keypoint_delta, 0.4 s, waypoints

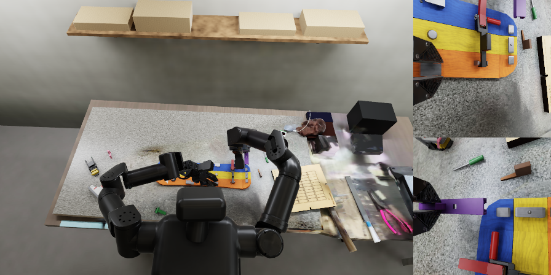R 224 1269 704, 35 88 31, -93 35 5, 10. L 47 1308 523, 64 76 -3, -5 0 -100, 20. Camera 1344, 0 85 53, 100 0 0

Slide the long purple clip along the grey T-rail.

R501509498490504502509497500 L500500500501500519498500480
